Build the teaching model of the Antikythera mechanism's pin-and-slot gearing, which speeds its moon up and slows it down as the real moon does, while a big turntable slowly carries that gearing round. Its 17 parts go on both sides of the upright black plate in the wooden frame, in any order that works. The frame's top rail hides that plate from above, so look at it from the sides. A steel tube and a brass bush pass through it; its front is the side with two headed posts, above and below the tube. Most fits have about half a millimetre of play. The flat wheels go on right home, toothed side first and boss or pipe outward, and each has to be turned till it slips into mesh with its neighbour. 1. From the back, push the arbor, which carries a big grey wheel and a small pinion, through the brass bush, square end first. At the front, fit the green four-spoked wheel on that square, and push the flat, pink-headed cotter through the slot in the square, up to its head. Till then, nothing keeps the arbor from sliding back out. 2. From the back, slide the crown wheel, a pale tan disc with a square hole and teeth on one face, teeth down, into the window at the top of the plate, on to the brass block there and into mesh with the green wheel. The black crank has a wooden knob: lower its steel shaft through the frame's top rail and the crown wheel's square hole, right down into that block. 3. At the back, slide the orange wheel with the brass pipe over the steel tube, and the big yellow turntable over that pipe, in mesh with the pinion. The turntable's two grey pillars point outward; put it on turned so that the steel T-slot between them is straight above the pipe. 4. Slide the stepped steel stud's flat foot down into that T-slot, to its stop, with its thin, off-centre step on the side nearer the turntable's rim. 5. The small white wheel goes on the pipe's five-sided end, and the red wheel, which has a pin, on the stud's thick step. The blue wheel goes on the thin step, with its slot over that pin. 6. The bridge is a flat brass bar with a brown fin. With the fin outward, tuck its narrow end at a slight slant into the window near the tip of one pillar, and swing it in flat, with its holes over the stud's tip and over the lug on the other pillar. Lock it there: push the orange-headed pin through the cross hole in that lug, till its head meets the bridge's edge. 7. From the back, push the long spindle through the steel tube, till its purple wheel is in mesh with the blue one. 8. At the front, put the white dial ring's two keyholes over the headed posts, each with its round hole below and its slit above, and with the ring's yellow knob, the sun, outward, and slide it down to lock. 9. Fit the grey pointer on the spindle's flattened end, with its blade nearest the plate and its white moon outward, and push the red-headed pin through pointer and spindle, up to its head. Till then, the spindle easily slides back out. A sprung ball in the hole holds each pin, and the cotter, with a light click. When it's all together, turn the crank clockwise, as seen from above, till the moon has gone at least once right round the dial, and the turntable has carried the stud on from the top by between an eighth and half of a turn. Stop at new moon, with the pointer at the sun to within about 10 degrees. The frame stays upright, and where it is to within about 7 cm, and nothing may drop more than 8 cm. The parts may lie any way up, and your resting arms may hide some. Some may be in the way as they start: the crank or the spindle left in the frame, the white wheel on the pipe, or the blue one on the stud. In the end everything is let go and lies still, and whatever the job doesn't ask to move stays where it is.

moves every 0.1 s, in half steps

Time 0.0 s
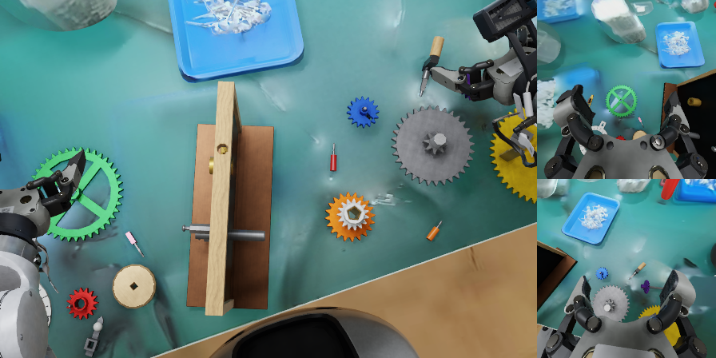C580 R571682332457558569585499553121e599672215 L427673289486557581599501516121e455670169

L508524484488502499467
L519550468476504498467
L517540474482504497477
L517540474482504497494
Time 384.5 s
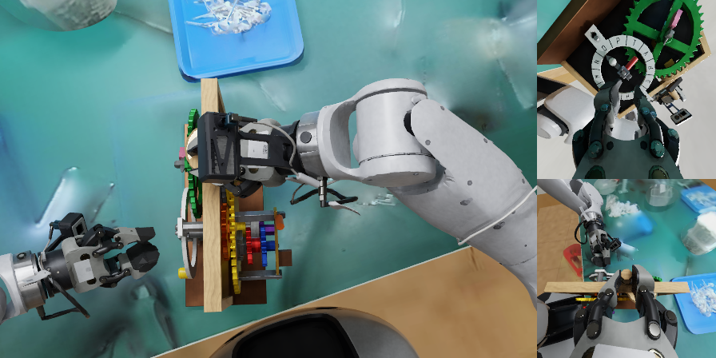C580 R478670287410543497496499600017e597665246 L462702264590530532493439579019e399630186

R467502524
R475502533
R482502539
R491502543
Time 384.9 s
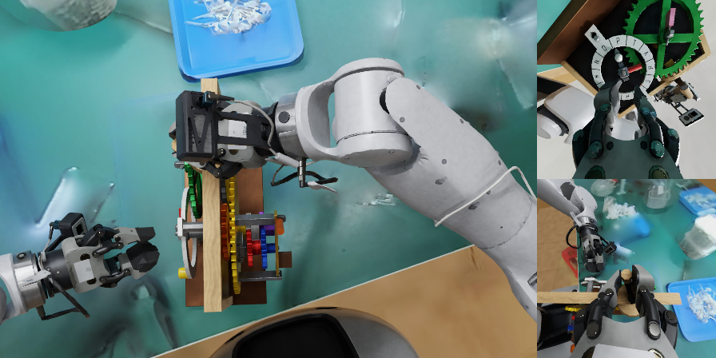C580 R473670293410543497496499600017e591664250 L462702264590530532493439579019e399630186

R499502543
R512502542
R520502542
R529502539
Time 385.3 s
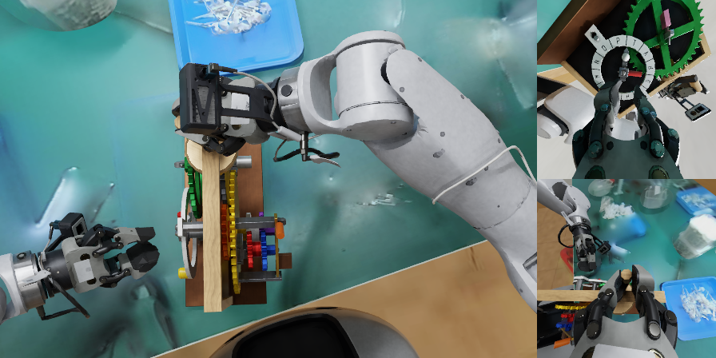C580 R474670300410543497496499600017e590662254 L462702264590530532493439579019e399630186

R536502534
R526502519
R524502510
R527502507
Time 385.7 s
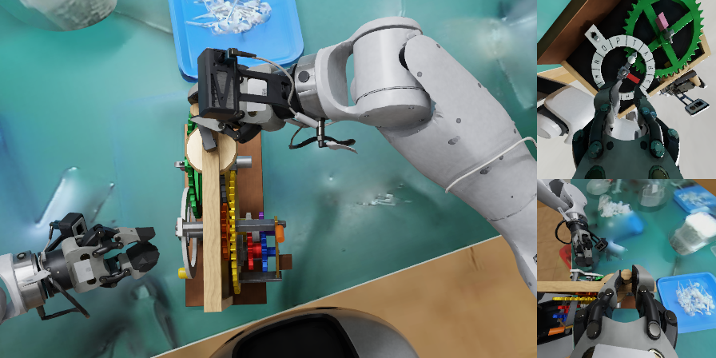C580 R479669303410543497496499600017e593661254 L462702264590530532493439579019e399630186

R529502508e532490502
R519502505e526490505
R516502500
R517502498
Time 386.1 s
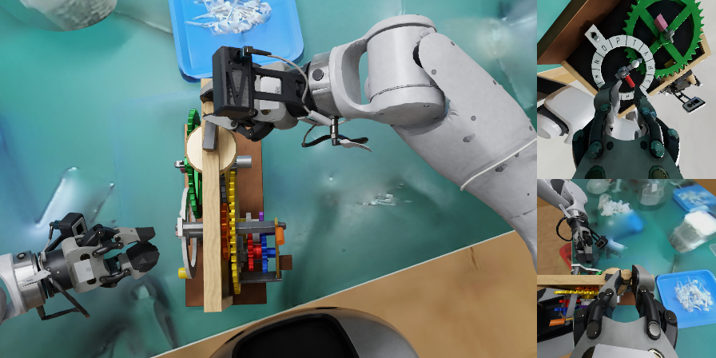C580 R483669303410543497496499600017e597660255 L462702264590530532493439579019e399630186

R517502498
R517502498
R515502498
R517502498
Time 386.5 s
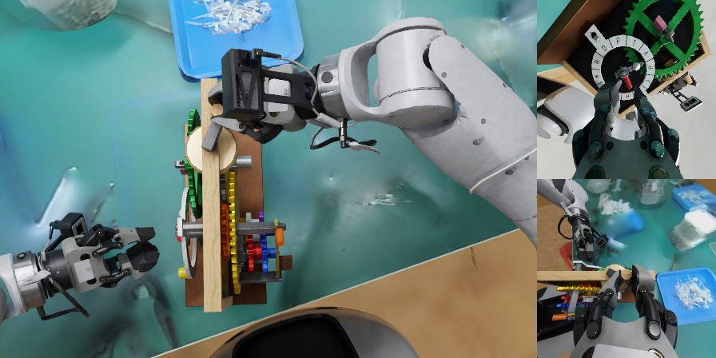C580 R485669303410543497496499600017e599659254 L462702264590530532493439579019e399630186

R513502499e520492501
R508502500e516492502
R504502501
R503502503
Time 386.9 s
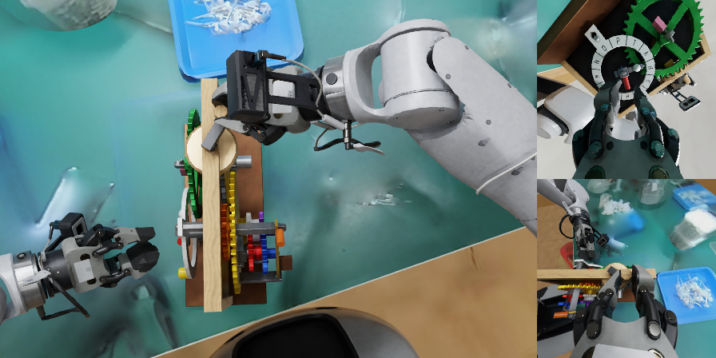C580 R486670302410543497496499600017e601658254 L462702264590530532493439579019e399630186

R503502503
R503502503
R503502503
R503502503
R503502503
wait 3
R513502491
R526502480
R527502468
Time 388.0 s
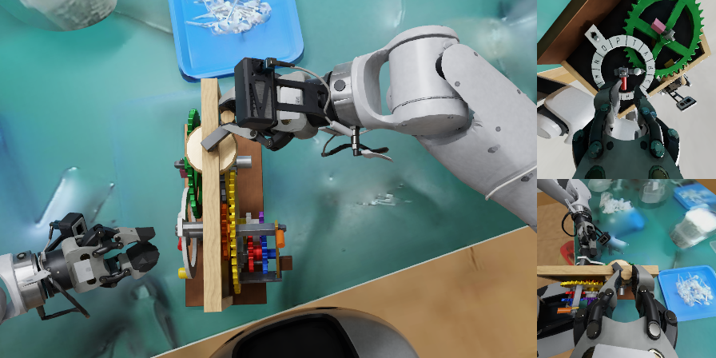C580 R489670300410543497496499600017e604658252 L462702264590530532493439579019e399630186

R520502464
R509502459
R501502457
R491502456
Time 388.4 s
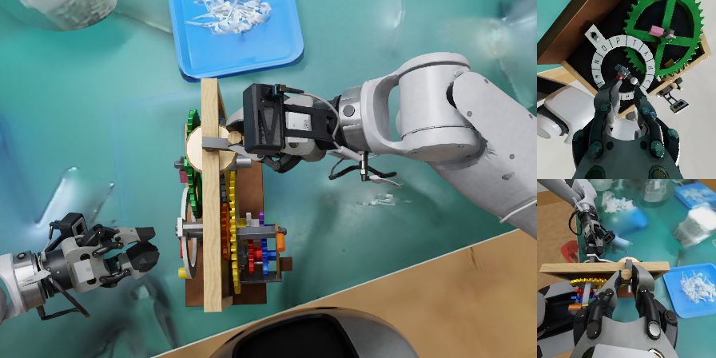C580 R490670293410544498497498600017e608659249 L462702264590530532493439579019e399630186

R481502456
R469502459
R459502458
R454502471
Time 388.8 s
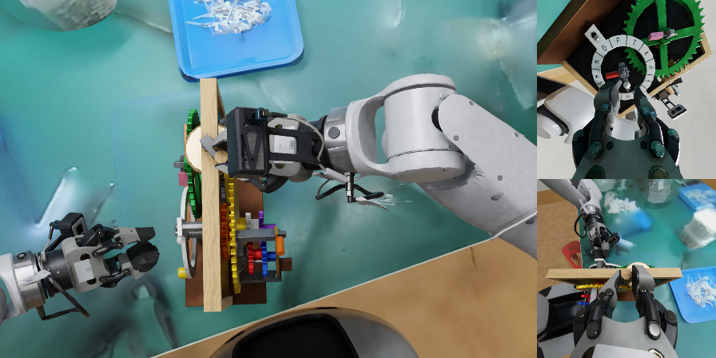C580 R485670287410544498497498600017e606661247 L462702264590530532493439579019e399630186

R453502483
R470500494
R474500504
R475500508
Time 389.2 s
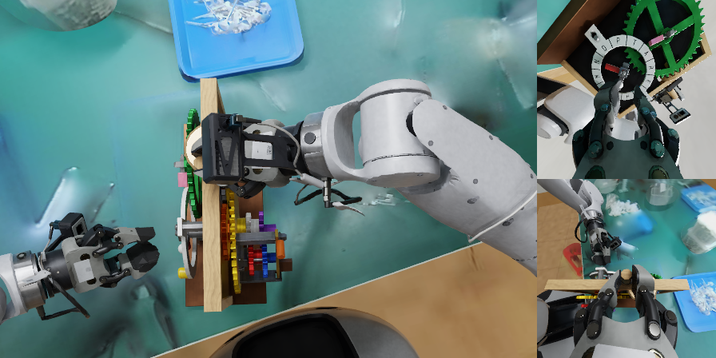C580 R479670286410543497496499600017e601662248 L462702264590530532493439579019e399630186

R475500510
R484500506
R489500510
R489500512
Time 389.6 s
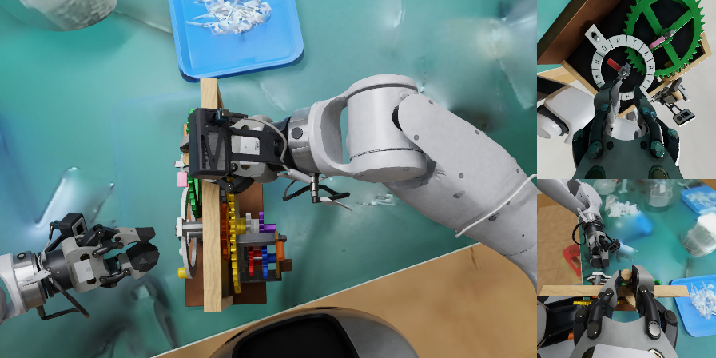C580 R476670288410543497496499600017e597663250 L462702264590530532493439579019e399630186

R488500513
R490500514
R492500514
R492500514
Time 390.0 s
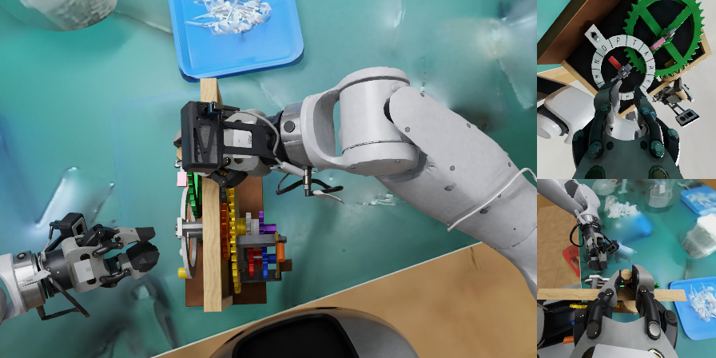C580 R474670289410543496496499600017e595662251 L462702264590530532493439579019e399630186

R495500511
R498500508
R501500504
R501500504
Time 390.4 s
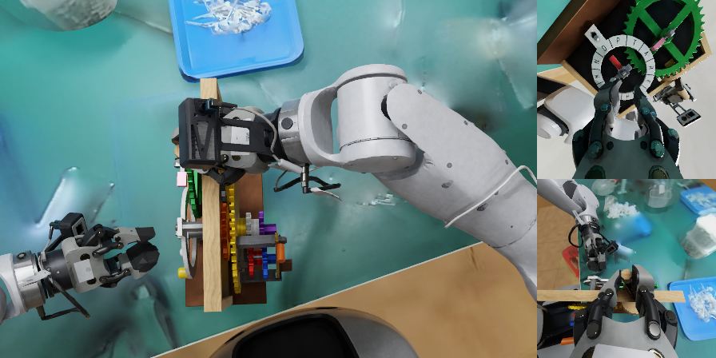C580 R474670290410543497496499600017e595662252 L462702264590530532493439579019e399630186

R501500504
R501500504
R501500504
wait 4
R499500502500502500514
R499500502500500500512
R498500499500500500510
R496498491
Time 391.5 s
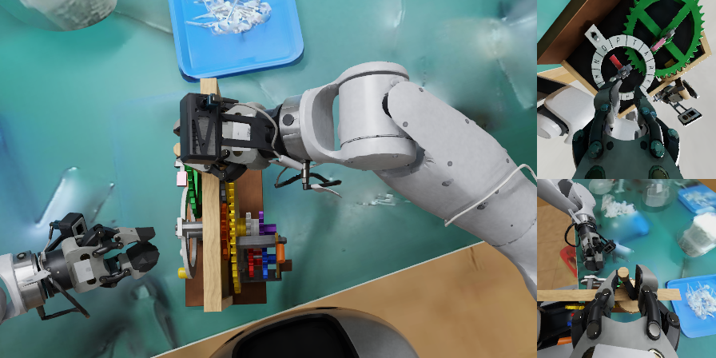C580 R474670292410544498497498600028e595662252 L462702264590530532493439579019e399630186

R508478492
R521458491
R545438495
R564432494
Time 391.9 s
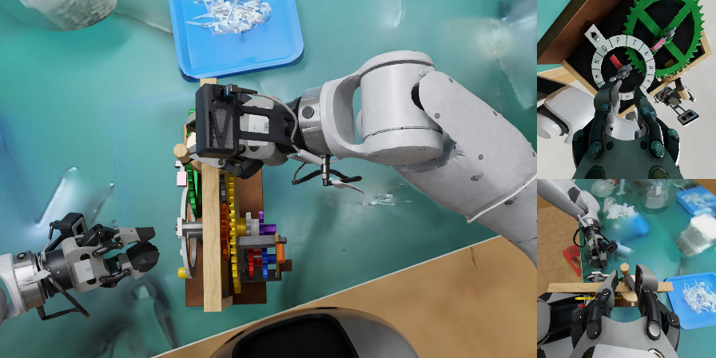C580 R481662292410544498497499600028e599660253 L462702264590530532493439579019e399630186

R565448496
R553470495
R540486490
R532488490
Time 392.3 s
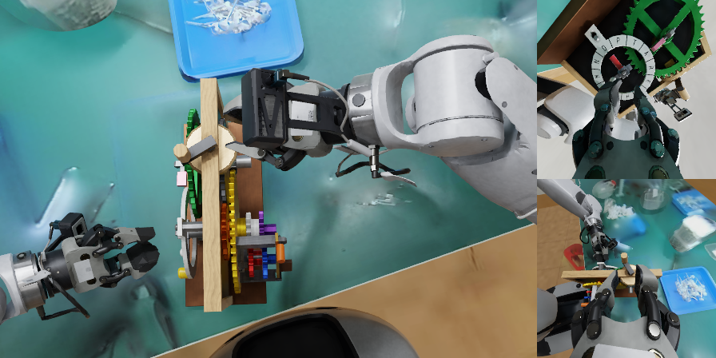C580 R491655293410544499498498600028e608657252 L462702264590530532493439579019e399630186

R520492489
R515494490
R514494487
R511494488
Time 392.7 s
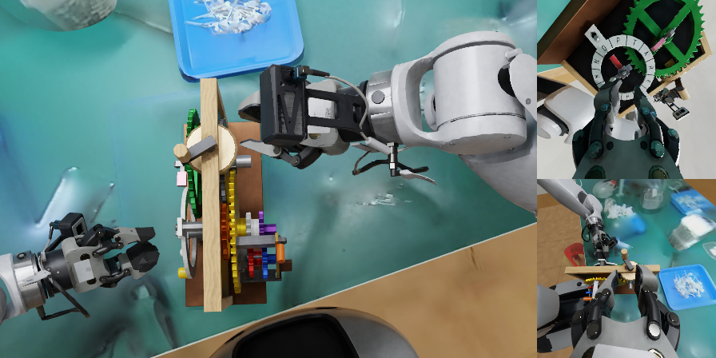C580 R495654293410544499498498600028e611655252 L462702264590530532493439579019e399630186

R509496488
R509496488
R509496488
R509496488
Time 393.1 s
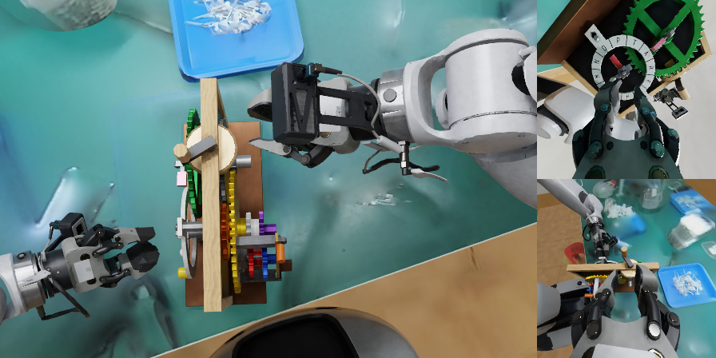C580 R498653293410544499498498600028e613654251 L462702264590530532493439579019e399630186

R504498486
R499500487e496508493
R495500486
R493498486
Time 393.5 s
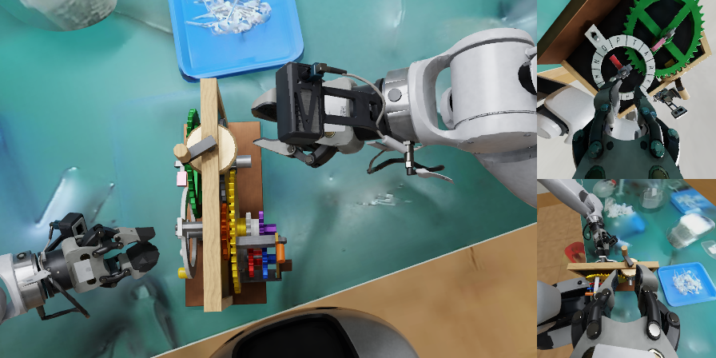C580 R499653293410544499498498600028e613655251 L462702264590530532493439579019e399630186

R495500486
R495500488
R495500488
R495500488
R495500488
R495500488
R497500489
R498500491
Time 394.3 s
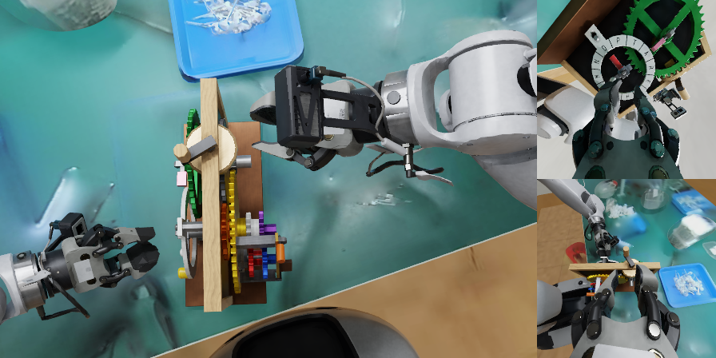C580 R498653292410544498497499600028e613655250 L462702264590530532493439579019e399630186

R499500496
hold
hold
hold
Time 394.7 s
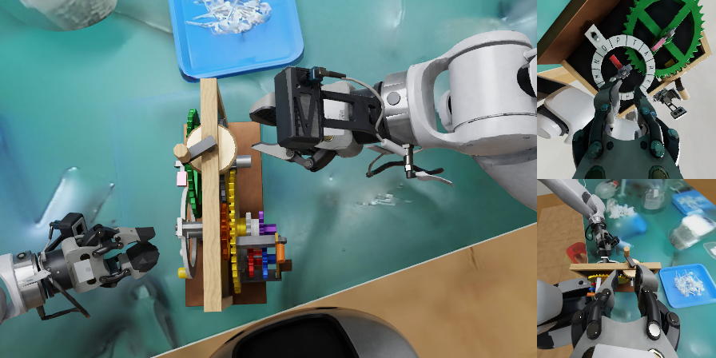C580 R498653291410543498497499600028e613655250 L462702264590530532493439579019e399630186

hold
hold
hold
hold
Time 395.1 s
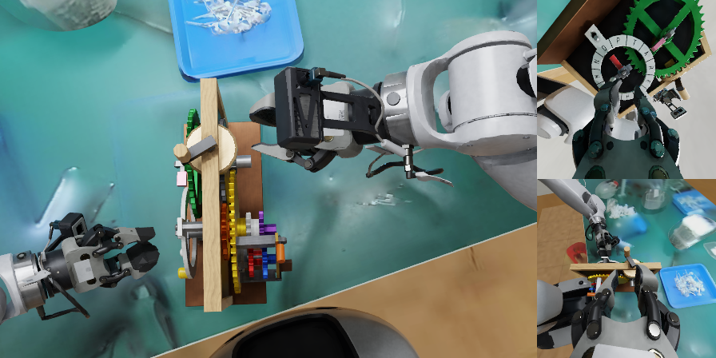C580 R498653291410543497497499600028e613655250 L462702264590530532493439579019e399630186

hold
hold
hold
hold
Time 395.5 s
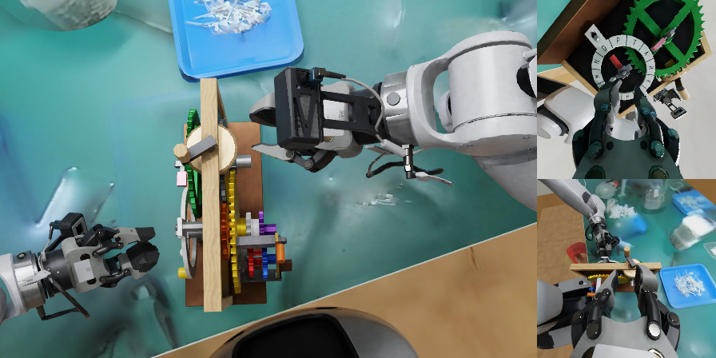C580 R498653291410543497497499600028e613655250 L462702264590530532493439579019e399630186

done
